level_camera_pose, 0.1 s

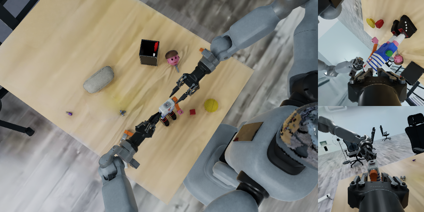R 51 1149 296, -69 25 -68, -63 24 74, 39. L -16 1162 230, 63 19 76, -63 69 35, 13. Camera 1356, -1 97 22, 100 1 0
R513787324431525432437524574039 L496790307563519576437569535013

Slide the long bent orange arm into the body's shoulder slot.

R513787323431525432436525573044 L495790307562519576436569535012
